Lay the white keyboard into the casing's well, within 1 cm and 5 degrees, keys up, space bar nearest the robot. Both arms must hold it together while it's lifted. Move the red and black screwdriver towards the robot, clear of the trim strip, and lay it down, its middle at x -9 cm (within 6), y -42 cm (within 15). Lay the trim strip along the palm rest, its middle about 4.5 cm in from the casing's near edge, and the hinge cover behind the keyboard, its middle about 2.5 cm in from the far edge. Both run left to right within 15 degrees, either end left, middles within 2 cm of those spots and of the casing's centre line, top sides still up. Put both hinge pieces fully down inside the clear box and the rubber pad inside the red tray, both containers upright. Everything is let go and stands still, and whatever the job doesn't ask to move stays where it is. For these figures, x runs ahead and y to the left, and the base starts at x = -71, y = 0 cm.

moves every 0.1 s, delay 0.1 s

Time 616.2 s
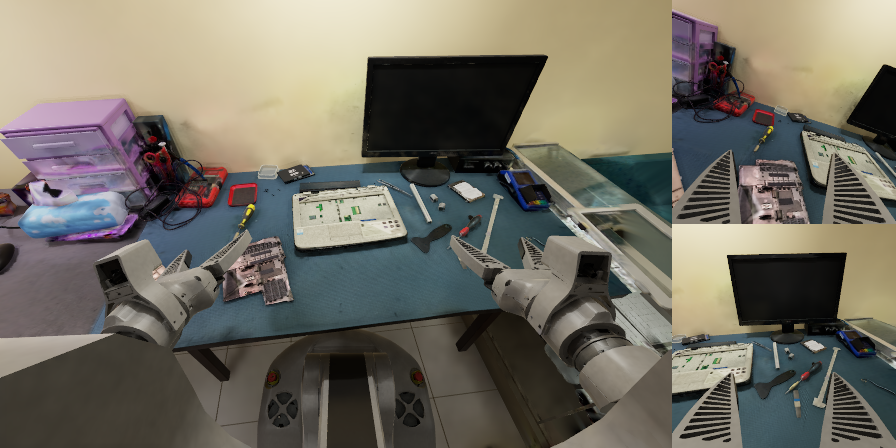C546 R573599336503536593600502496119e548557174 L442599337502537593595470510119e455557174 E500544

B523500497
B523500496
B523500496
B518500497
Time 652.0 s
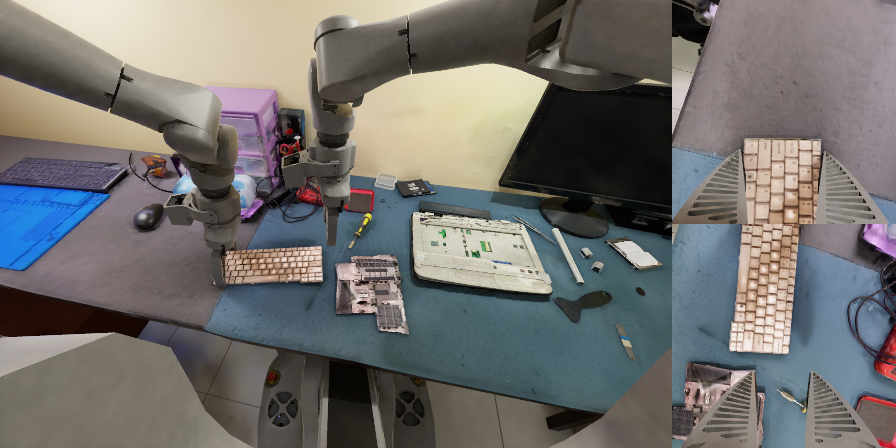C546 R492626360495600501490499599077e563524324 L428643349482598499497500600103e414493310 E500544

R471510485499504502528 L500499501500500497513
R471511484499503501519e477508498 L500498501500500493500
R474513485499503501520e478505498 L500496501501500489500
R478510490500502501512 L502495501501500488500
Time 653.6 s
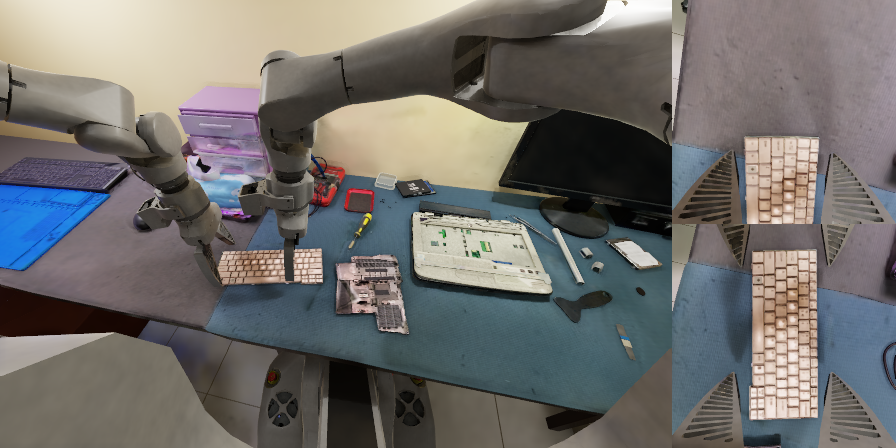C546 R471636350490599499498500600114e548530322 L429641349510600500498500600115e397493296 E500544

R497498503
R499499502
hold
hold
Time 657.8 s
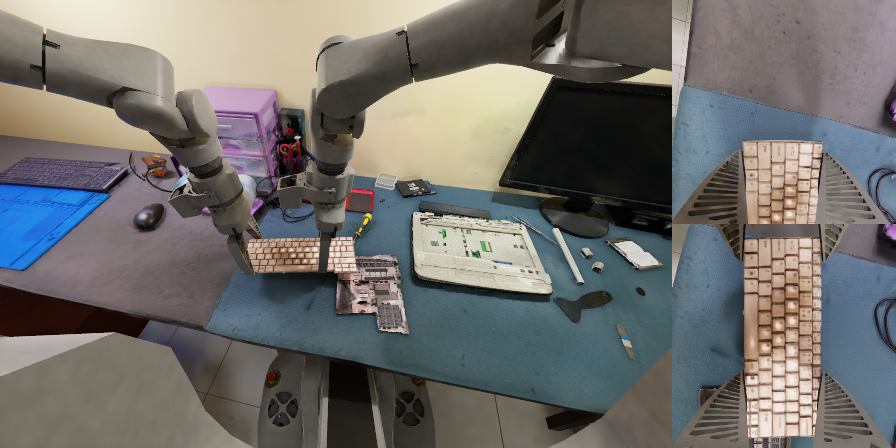C546 R492633351490600499497500600097e567520323 L450632350512599500497500600098e403489301 E500544

R535500502e533489495 L535502502
R534498503 L534501502
R534498503 L534502503
R534499503 L534502503
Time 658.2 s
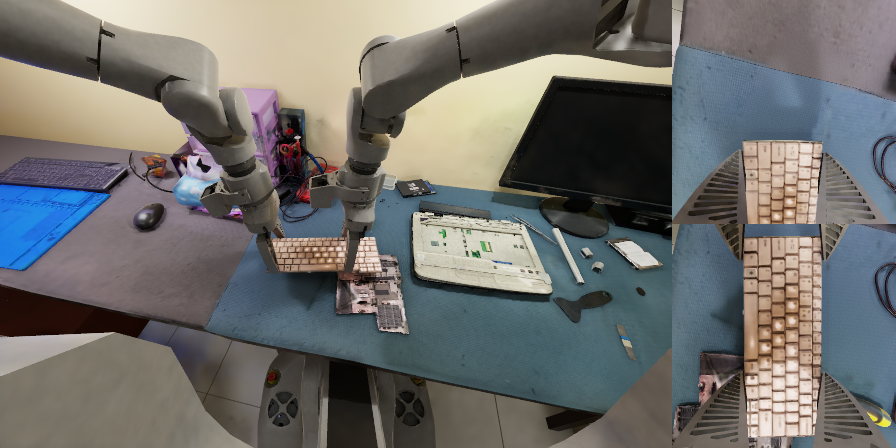C546 R507633352490600499497500600096e580516321 L465632350512599500497500600098e412490308 E500544

R535499503 L534502503
R535499503 L534502503
R535498503 L535502503
R535498503e531502485 L535502503
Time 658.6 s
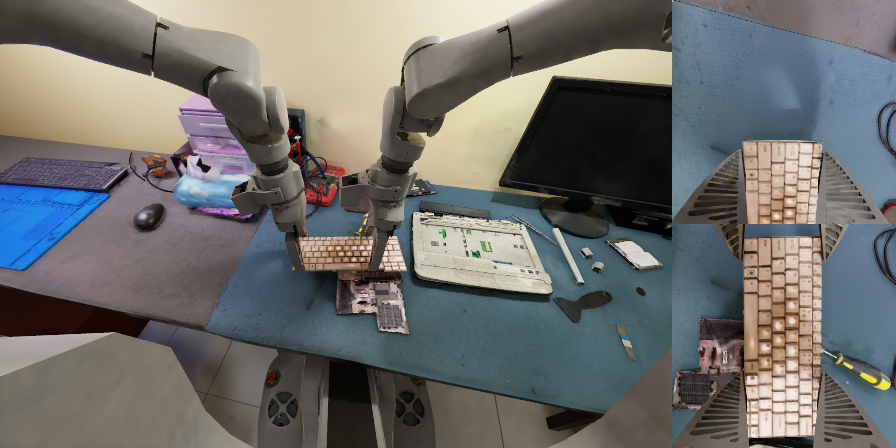C546 R521633352490599499497501600096e592514317 L479632351512599500497500600098e421491314 E500544

R534498503e530504483 L534502503
R535500501 L534502502
R536501501 L535502501
R536500503 L536501503
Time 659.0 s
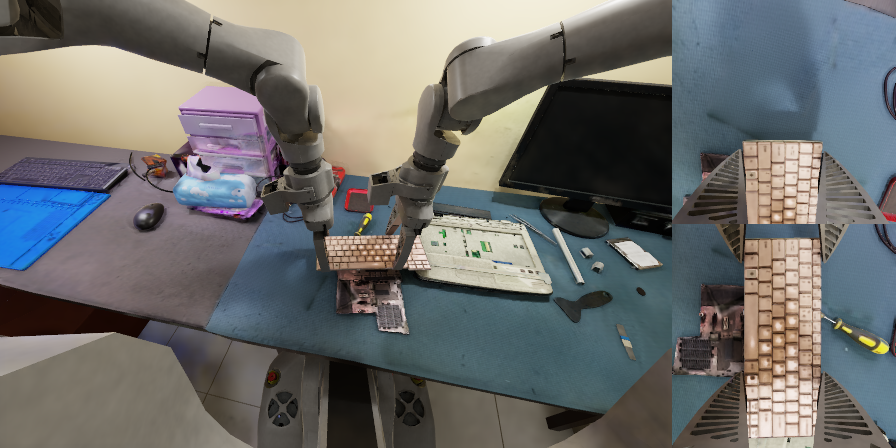C546 R537633353490599499497501600096e605513309 L495632351512599500497500600098e434493318 E500544

R536499503 L536501503
R536499503 L536501503
R536499503 L536501503
R536499503e522506477 L535502503
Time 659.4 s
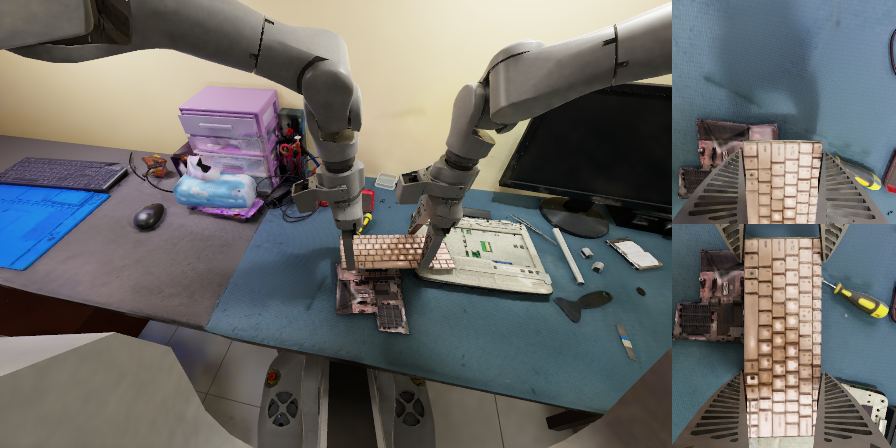C546 R551633353490599499497501600096e613513301 L510632352512599500497500600098e445496320 E500544

R536499503e521508477 L535501503
R532501502 L532502502
R528501501 L527503502
R523500502 L522502502
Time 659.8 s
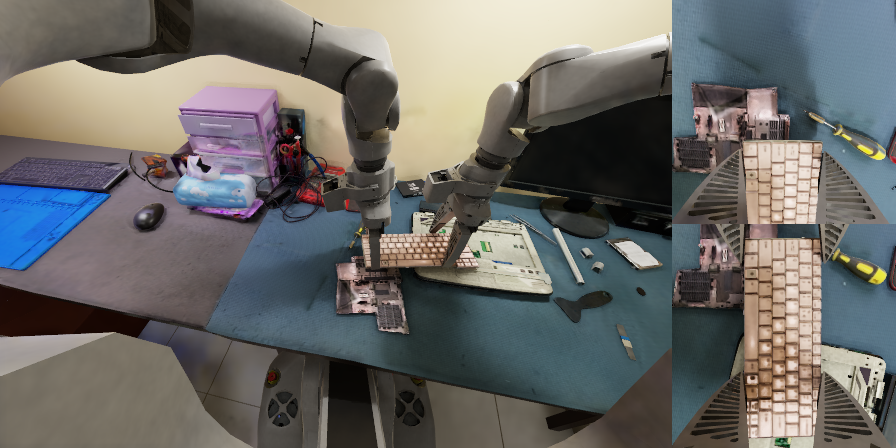C546 R563632354490599499497500600096e619514295 L521632353511599500498500600097e456498321 E500544

R513500502 L512501502
R510500502 L510501502
R511501501 L511501502
R512501501 L511501502e516499496
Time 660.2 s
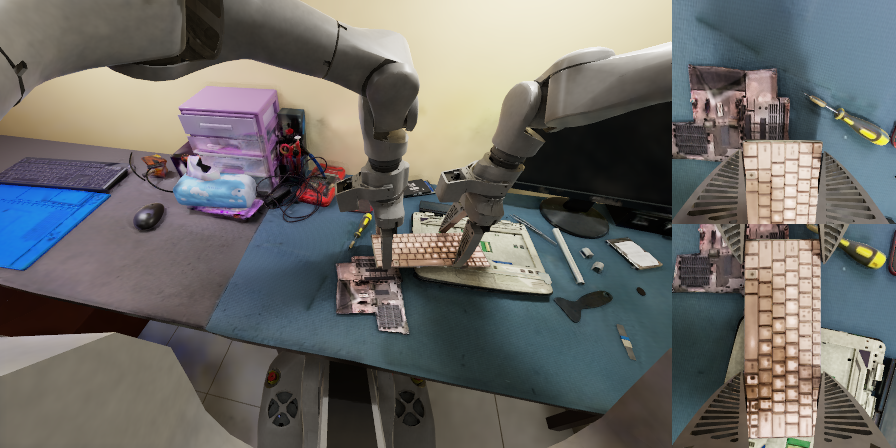C546 R569633354490599499497500600096e622515291 L528632353511599500498500600097e462499320 E500544

R510501501 L509501502e515498496
R509501502 L508499503
R508501502 L508499502
R508501501 L507500501
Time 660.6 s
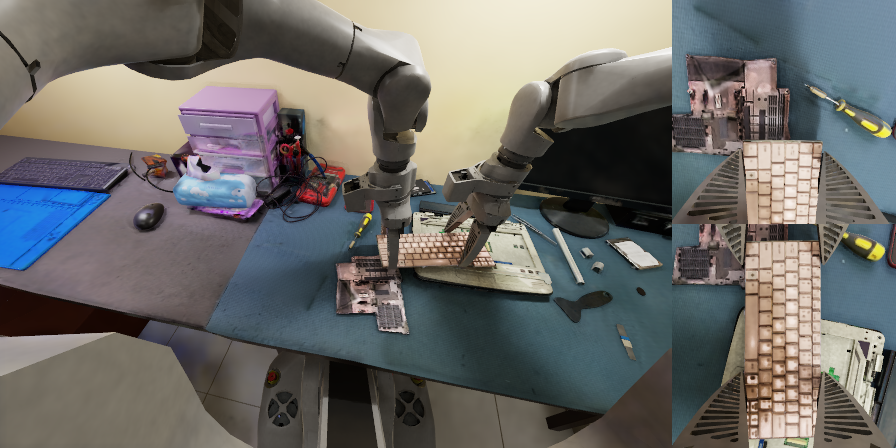C546 R572633355489599500497500600096e623515289 L531633353511599501497500600097e467499319 E500544

R508502500 L507500501
R508502500 L507501501
R506501501 L505500501
R503501501 L503500501
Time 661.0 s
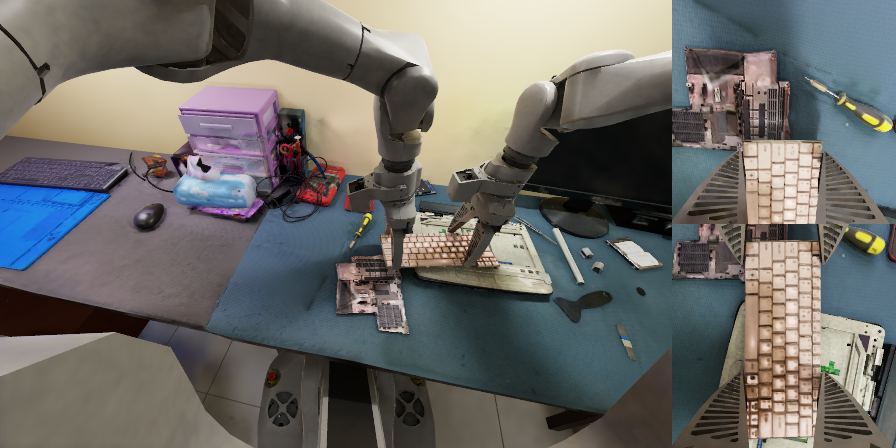C546 R574633355489599499497500600096e624515288 L533633353511599500497500600097e469500319 E500544

R502501500
R502501500
R502501500
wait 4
B502497495
B502493489
B502489484
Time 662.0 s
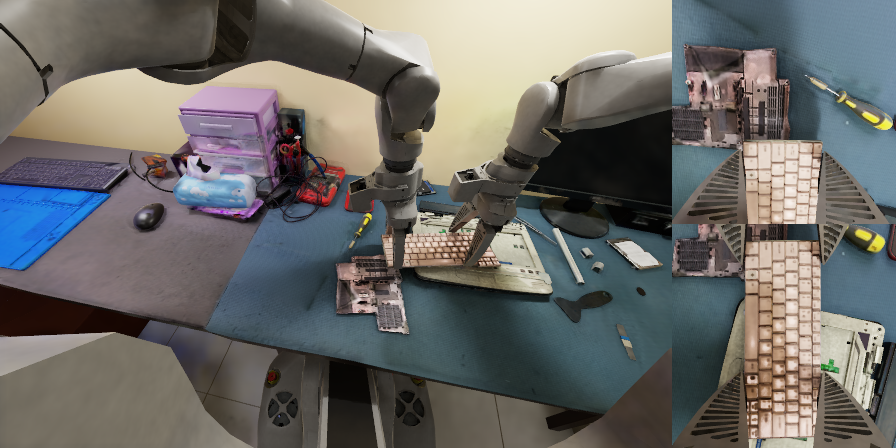C546 R575633355489599499497500600096e624515287 L533633353511599500497500600097e470500319 E500544

B502485482
B502483480
B502482480
B502481480
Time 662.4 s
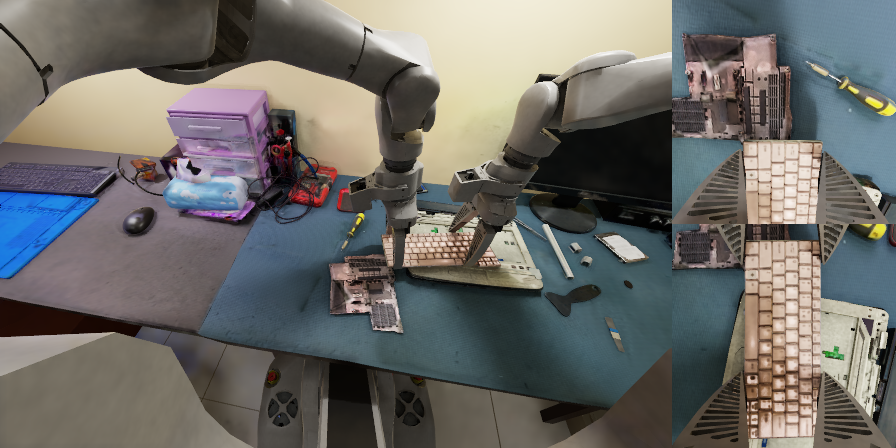C546 R576633354489599500498500600096e624515287 L534633353511599500498500600097e470500319 E500544

B502481480
B502481480
B502481480
B506485483
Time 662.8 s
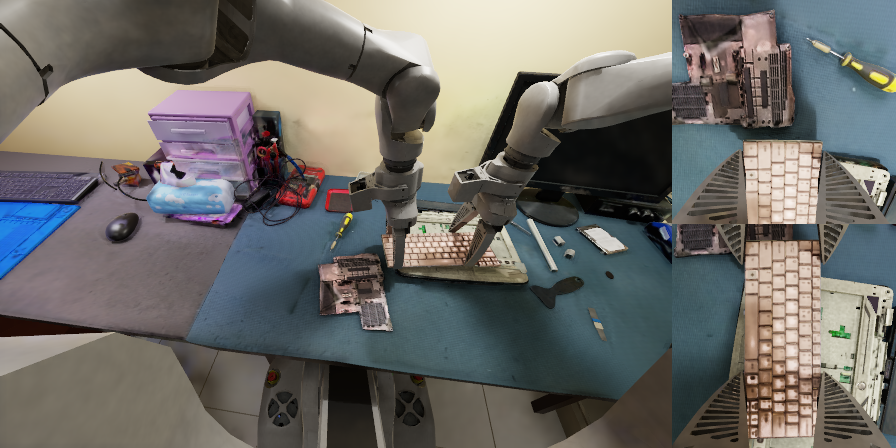C546 R577632356489599499497500600096e626515290 L536632355511599500497500600097e471499319 E500544

B511489485
B516493487
B519496487
B521497488
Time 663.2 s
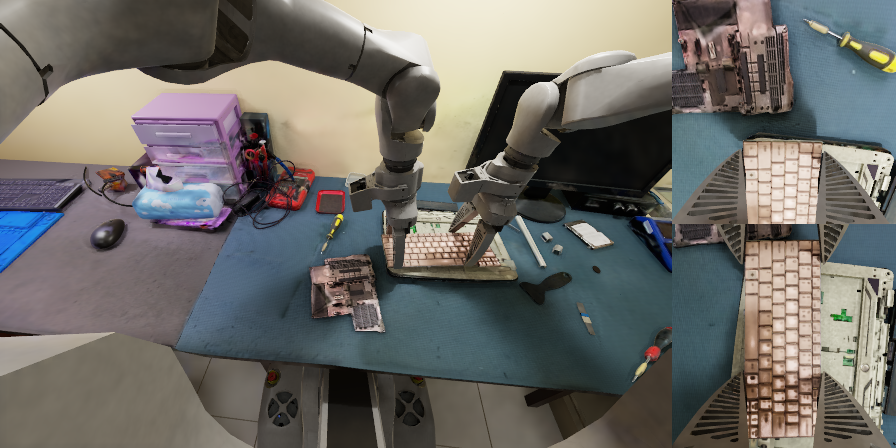C546 R575630356489599500498500600096e623512289 L533630355511599500499500600097e468497321 E500544

B521498488
B521498488
B521498488
B521498488
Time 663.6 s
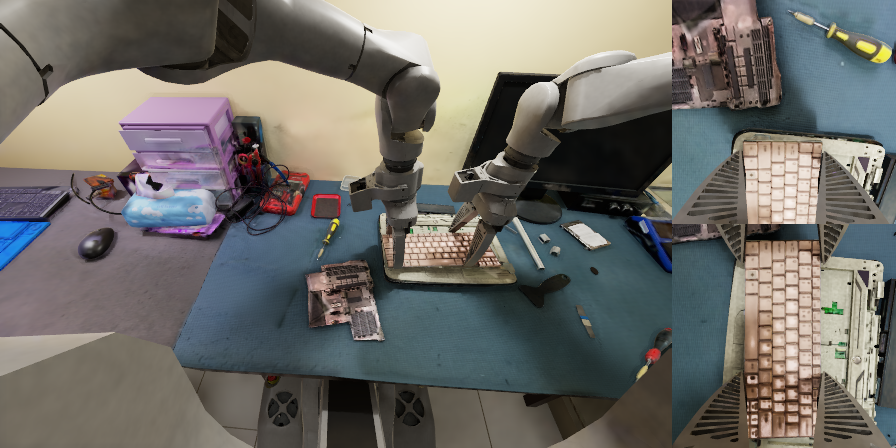C546 R574629353489599499497500600096e623512286 L532629351511599500497500600097e468496316 E500544

B522498488
B522498488
B522498488
B522498488
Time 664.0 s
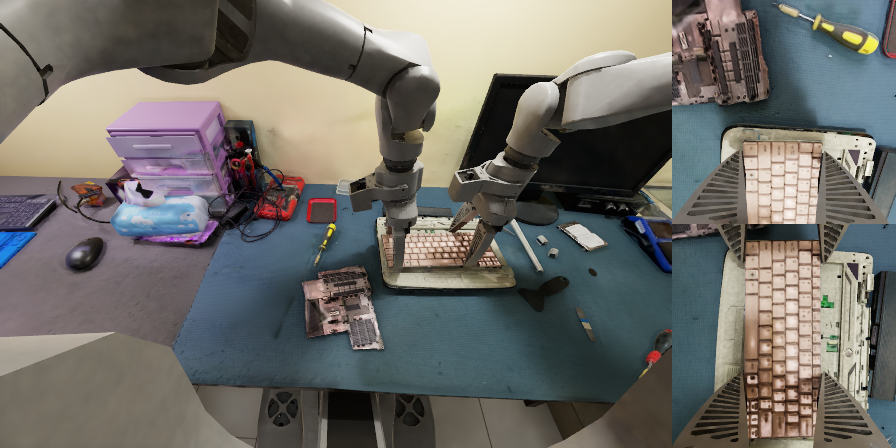C546 R577637360489599499497500600096e626519294 L535637359511599500497500600097e471504323 E500544

B522498488
B522498488
B521498488
B521498488
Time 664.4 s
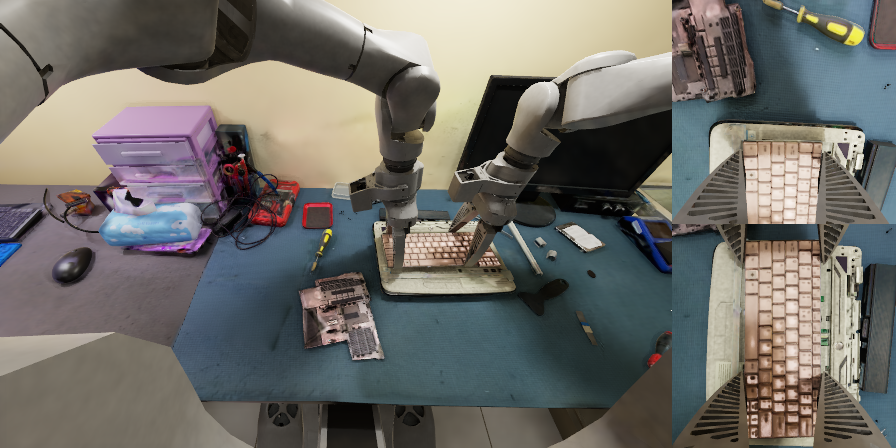C546 R576630355489599499497500600096e625512288 L534630353511599500497500600097e470497319 E500544

B521498488
B517498492
B512498495
B508498497
